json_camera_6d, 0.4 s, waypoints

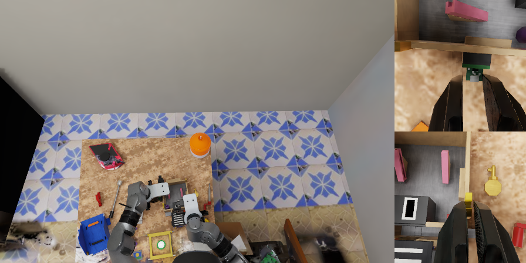R -31 281 1072, -15 -31 94, 98 -18 9, 5. L -164 273 1108, 27 37 89, 24 87 -43, 14. Camera 1146, 2 -44 -90
{"right": {"position": [-0.031, 0.281, 1.072], "rotation": [-0.138, -0.934, -0.330, 0.979, -0.178, 0.094], "gripper": 0.005}, "left": {"position": [-0.164, 0.273, 1.108], "rotation": [0.934, -0.327, -0.145, 0.236, 0.869, -0.434], "gripper": 0.014}}

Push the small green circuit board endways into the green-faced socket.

{"right": {"position": [-0.032, 0.281, 1.071], "rotation": [-0.136, -0.933, -0.335, 0.979, -0.178, 0.100], "gripper": 0.000}, "left": {"position": [-0.175, 0.276, 1.109], "rotation": [0.934, -0.321, -0.157, 0.226, 0.871, -0.437], "gripper": 0.026}}
